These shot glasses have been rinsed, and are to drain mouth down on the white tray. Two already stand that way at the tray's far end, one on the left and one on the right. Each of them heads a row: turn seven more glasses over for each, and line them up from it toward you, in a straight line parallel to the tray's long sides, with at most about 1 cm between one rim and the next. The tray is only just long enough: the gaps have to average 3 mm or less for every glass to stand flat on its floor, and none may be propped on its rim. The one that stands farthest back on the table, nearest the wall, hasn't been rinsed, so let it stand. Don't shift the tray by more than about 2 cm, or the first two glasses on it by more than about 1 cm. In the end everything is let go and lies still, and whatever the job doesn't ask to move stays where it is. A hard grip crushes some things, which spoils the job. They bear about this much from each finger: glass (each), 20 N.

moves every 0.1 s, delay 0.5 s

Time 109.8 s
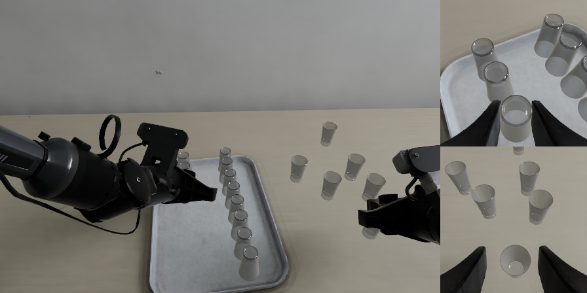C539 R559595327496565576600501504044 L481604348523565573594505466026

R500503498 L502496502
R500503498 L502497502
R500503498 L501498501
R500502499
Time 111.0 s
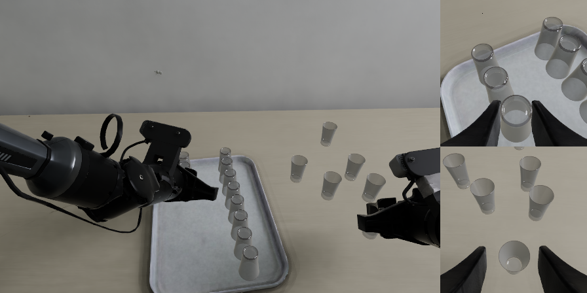C539 R559596326496566575600501505044 L482603349522564574594506466026

R502511509503501500494 L496509500
R502507507 L496506500
R502501506503501499494 L496505500
R502498505503501499494 L496506499
R502496505502501499494 L496506499
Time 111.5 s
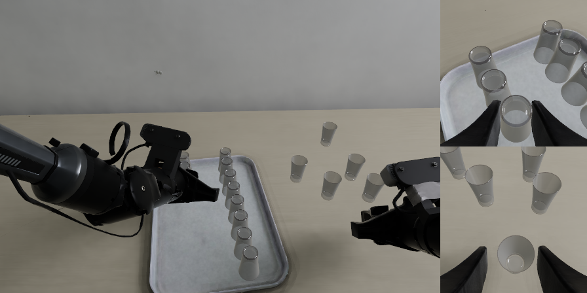C539 R559604328496567574600501505041 L483605350524560576594505466026

R502496504502501499495 L496504499
R501496504 L497503500
R501497504 L498501500
R498482504503502504507 L499500500500500500516
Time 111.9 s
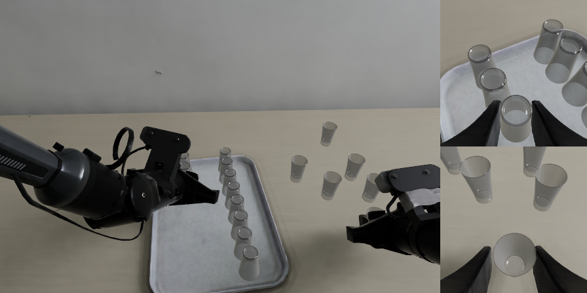C539 R559607329496567574600501504033 L483605350525560576594504466026

R494467504503504508500 L499500500500500500516
R494470503502504508500 L500499500500500500509
R486472503501502509500 L500494498499500496500
R479471502501501511500 L499489496498499493500
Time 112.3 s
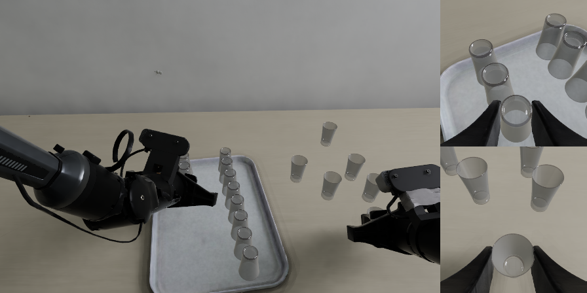C539 R560607329497567574600500504032 L482606350524560576594505466026

R475468503501501512500 L499486494497499491500
R466467504500500514500 L499478491496498487500
R458467504498500517500 L499473488495498484500
R455472504496501519500 L499472487494497482511
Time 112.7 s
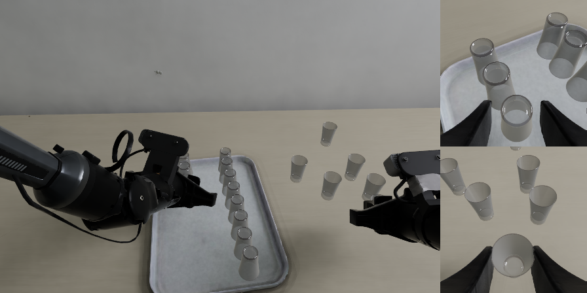C539 R558598330496565576600508499032 L482607350524560576594504467041

R457476504495502519500 L499473487494496482511
R468483503496502515500 L499480490494496486505
R468485503496503515500 L498481489494495485500
R464486503495503517500 L497479487493494484500
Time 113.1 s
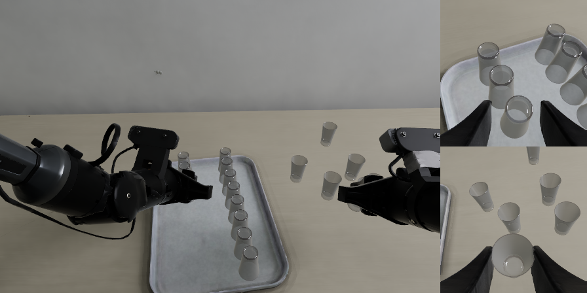C539 R547587332486563576598522500032 L481601348530559575595491470041

R473489503496502512500 L498484490495496488500
R473493503495503514500 L499485490495495487500
R469494503495503515500 L499484488494495484500
R464494503495503518500 L501483486493494480500
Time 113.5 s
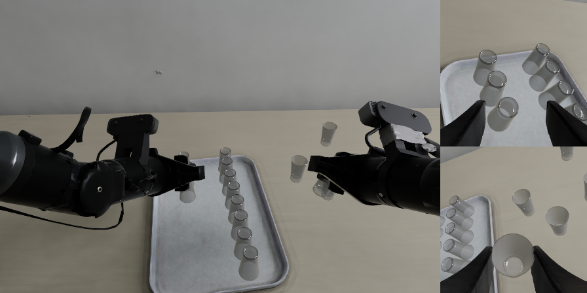C539 R535580333476563574592539496032 L481593345536557574593472476051

R464493504496503519500 L503483486493493479500
R466493505497504520500 L507486488494494479500
R467493505498504521500 L511487490494495478500
R469493504498503521500 L514488492494495477500
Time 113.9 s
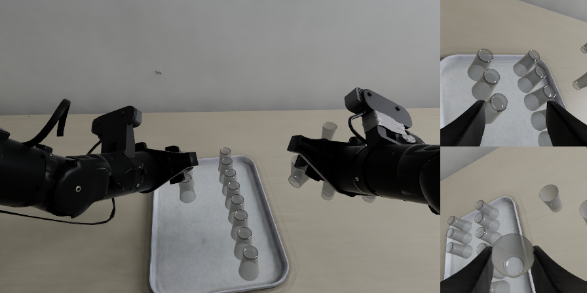C539 R525577335469562572584554490032 L481588341540555573588456484051

R470494504498503522500 L516489493494496476500
R472495504498503522500 L517491495494496476500
R474495503499503522500 L518493496494496476500
R476496502498502522500 L517497497493496477500
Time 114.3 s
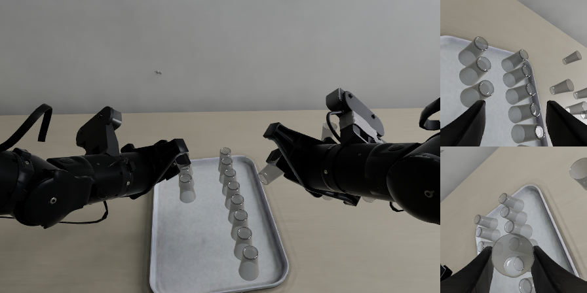C539 R515575336460558571570569483032 L482584338546552572577436497051

R478498501498502522500 L516499497493496477500
R481501500497502522500 L515499497493496477500
R483502498497502520500 L514499498494497479500
R488501498497501514500 L510499498495498485500
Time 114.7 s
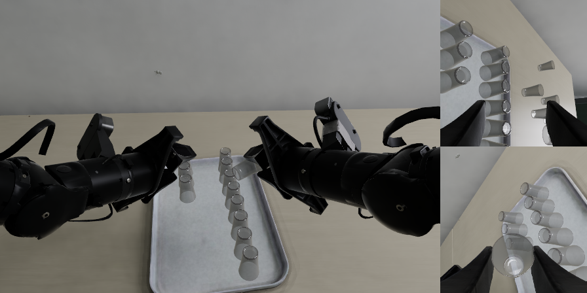C539 R507574338450549572551583478032 L487580336554543572556417507051

R491501498497501513500 L508499498496498487500
R492501499497502513500 L508499498496498487500
R491502498497502513500 L508499498496498487500
R491502498497502513500 L508499498496497486495
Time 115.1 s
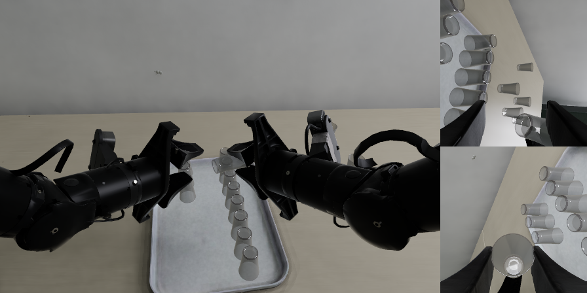C539 R501573339442538572529592475032 L491580336560534572532407517051

R492502498497501514500 L507499499496497486495
R494502498498501512500 L506500500496497488494
R496501498498501508500 L504500500497498492494
R498500498499500504500 L502500499499498496494
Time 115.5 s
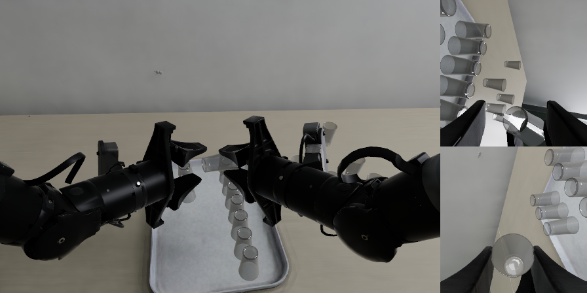C539 R498573339439531573516595472032 L493579336563529572518404523051

L501500499500499499494
L501500500
hold
hold
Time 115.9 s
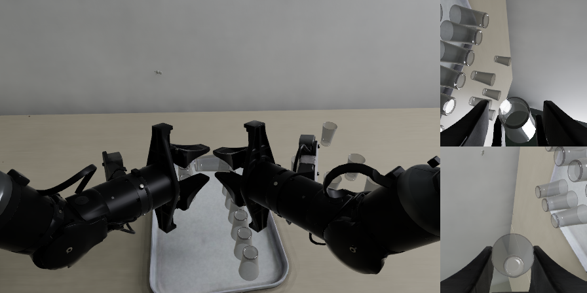C539 R497574339436525573503595470032 L495579336564523573504404527043

hold
hold
hold
hold
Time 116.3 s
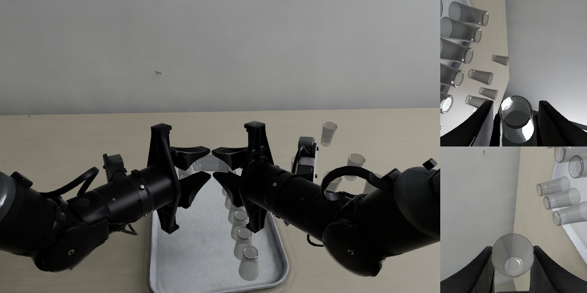C539 R496574339436525573502595470032 L495579336564523573503404527038

hold
L500500500500500500495
L500501501500500500495
L500500501500500500494
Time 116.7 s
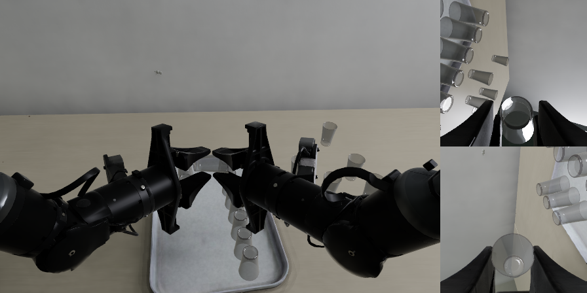C539 R496574339436525573502595469032 L495579336564523574503404527038

L500500501500500500494
L500499501500500500494
L500499500500500500494
L500500500500500500495
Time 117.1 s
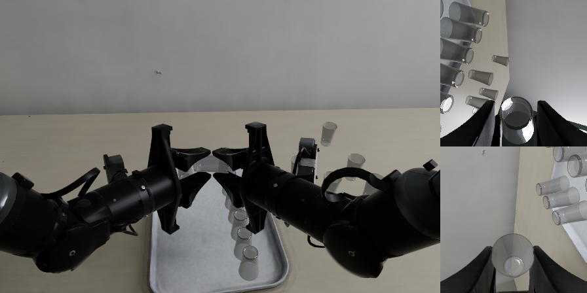C539 R497574339436525573502595469032 L495579336564523574503404527033

hold
R515497502501499496514 L494498500501501504500
R529495503502497492513 L488497500503502509500
R526496502501497493507 L489497499503501508507
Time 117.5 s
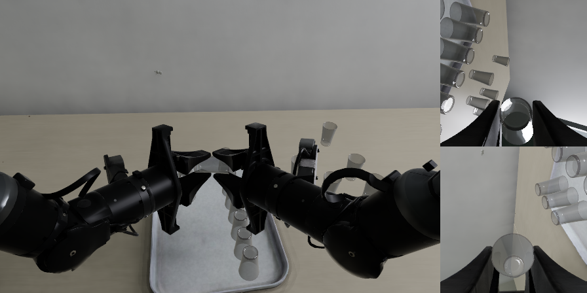C539 R497574338436525573502595469032 L496579336564523574503404527026

R530499502501499491500 L487497498504502509500
R535500503501500490500 L485497498504502510500
R542501505501500488500 L483497498504502512500
R544502506502500486500 L484502498504502514500
